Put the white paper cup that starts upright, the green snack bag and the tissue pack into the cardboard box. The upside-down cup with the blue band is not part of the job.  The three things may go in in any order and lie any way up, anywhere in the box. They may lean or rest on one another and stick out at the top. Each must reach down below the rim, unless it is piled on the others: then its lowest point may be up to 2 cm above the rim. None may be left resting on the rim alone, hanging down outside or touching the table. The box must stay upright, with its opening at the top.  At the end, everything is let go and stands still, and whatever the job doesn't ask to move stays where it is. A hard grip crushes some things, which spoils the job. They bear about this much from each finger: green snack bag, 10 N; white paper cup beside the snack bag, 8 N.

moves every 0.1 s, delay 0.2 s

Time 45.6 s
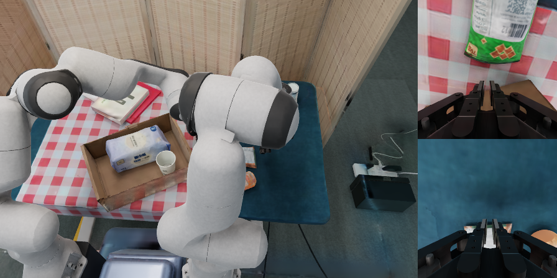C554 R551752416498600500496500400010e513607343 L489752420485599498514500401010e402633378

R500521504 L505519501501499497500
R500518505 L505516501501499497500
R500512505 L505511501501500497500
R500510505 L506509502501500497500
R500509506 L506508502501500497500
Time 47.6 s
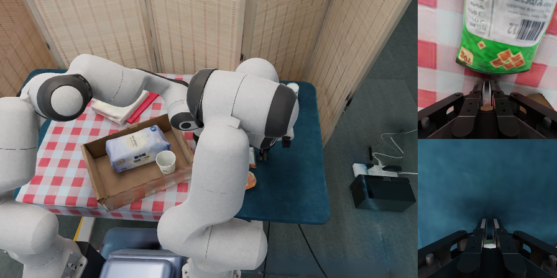C554 R552764416498600500497500400010e516614353 L489763420485599498514500401010e405638381

R499502502 L505505502501500497500
R499502502 L505505502501500497500
R499501502 L506504502501500497500
R498501502 L506503502501500497500
R498500502 L508501502501501496500
R498499502 L509499501501502495500
R498499502 L512499500501505492500
R498499502 L514499500501508490500
R498499502 L515500497501511488500
R498499502 L511500495500512488500
R497499502 L509500493500512489500
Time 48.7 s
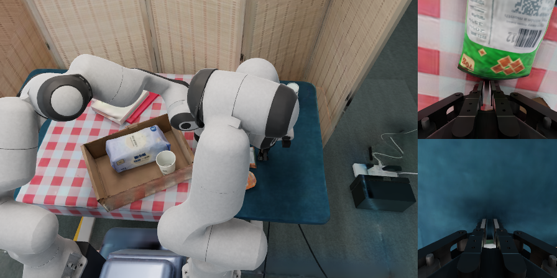C554 R552764416498600500497500400010e516614353 L491763420489599499512501401010e405638381

R496499502 L508499493499511489500
R494499502 L509499493499509491500
R493499502 L510499492499507492500
R491499502 L509499493499505494500
R490499502 L509498493499504494500
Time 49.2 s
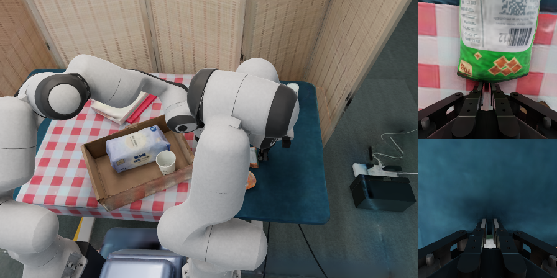C554 R552764416498600500497500400010e516614353 L495764420498600501501501400010e403638382

R490495502 L508494493499504495500
R489491502 L507491494499503495500
R489480502 L506480495499503495500
R490470501 L505470495499503496500
R490455499 L504454495499503496500
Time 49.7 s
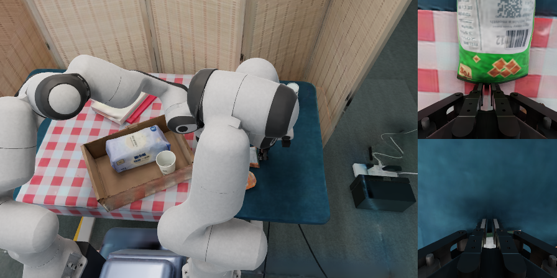C554 R551764417498600500497500400010e516613352 L496763420499600501500501400010e403638382

R489444496 L503442494499503497500
R488437493 L502435492499503497500
R487435492 L501434491499503497500
R486446490497502501500 L500446490499503497500
R485458489497502501500 L499458489499502498500
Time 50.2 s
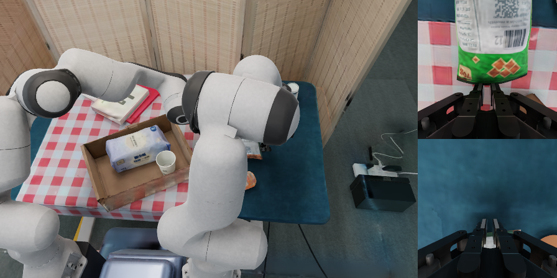C554 R553748420498600502499502400010e514608344 L497748421501600501499501400010e400632379

R485475488497502501500 L499475488499502498500
R486487488497502500500 L500486487498503498500
R487494488496502500500 L501492488498503497500
R487497488496502500500 L501494488498503497500
R487497488496502500500 L502494489498502497500
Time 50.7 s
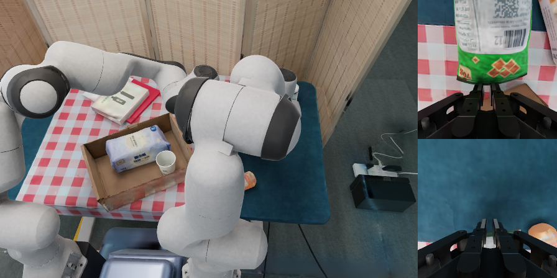C554 R552739420497600503499503400010e512604335 L497739421500600502499502400010e398626375

R488496489497502500500 L502493490498502497500
R489496490497502500500 L503492492499502497500
R490496493 L504493495500502497500
R492496494 L506494496500501497500
R492497495 L506495496500501497500
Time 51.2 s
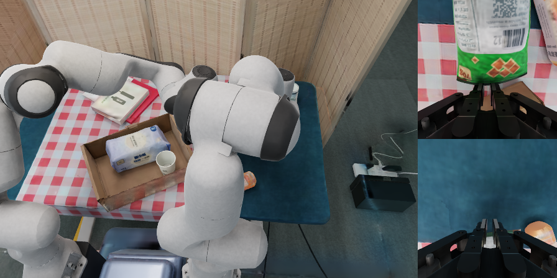C554 R551739418498600501498501400010e512604335 L495739419500600500498500400010e397626374

R493497496 L507496496500501497500
R493497496 L506496497500501497500
R493497496 L507496497500501497500
R488494498500500500500 L502494497500500497500
R482491500 L496491497500499497500
R470485503500498500500 L484485497500497497500
R459479506499496501500 L474480498501495497500
R461480506499496501500 L476481498501496497500
